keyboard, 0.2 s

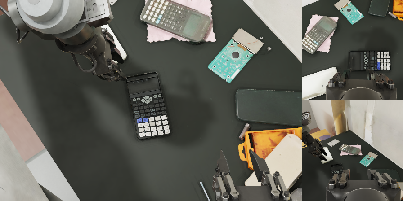R 127 629 151, -4 62 78, 100 3 3, 44. L -60 823 380, 34 94 7, 20 0 -98, 40. Camera 949, 0 94 35, 100 0 0

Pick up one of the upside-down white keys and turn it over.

R> a5 r7 w13 i5 q1 j1 x9 L> d15 f13 s18 x8
